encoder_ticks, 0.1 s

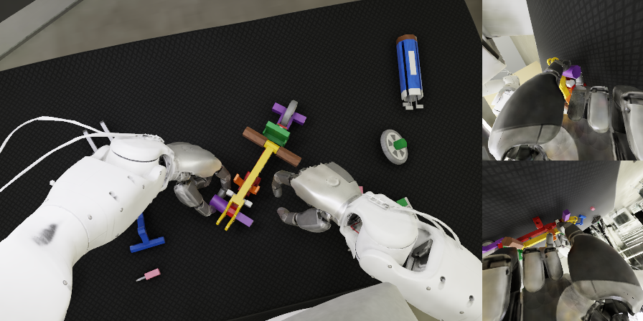R joints 6 -37 57 120 -126 20 -26, 363 -42 91, 8 49 -87, -100 7 -5, 19, tips -41 -83 194, -39 -109 194, -20 -77 100, 0 -78 94, 18 -84 82. L joints 100 -21 -55 72 -60 5 30, 399 74 41, -57 -14 -81, 71 -59 -39, 22, tips -42 81 192, -42 113 193, -22 77 101, -3 78 96, 16 84 85. Camera 239 62 940, 25 -6 -97, -24 -97 0
2117,1629,2696,3417,620,2274,1747,19,-41,-83,194,-39,-109,194,-20,-77,100,0,-78,94,18,-84,82,3184,1814,1423,2862,1365,2105,2386,22,-42,81,192,-42,113,193,-22,77,101,-3,78,96,16,84,85

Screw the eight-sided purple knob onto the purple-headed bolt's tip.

2117,1629,2696,3417,620,2274,1747,21,-41,-83,194,-39,-109,194,-20,-77,100,0,-78,94,18,-84,82,3176,1831,1423,2831,1348,2113,2421,0,-43,80,193,-42,113,194,-22,77,101,-3,78,96,16,84,85
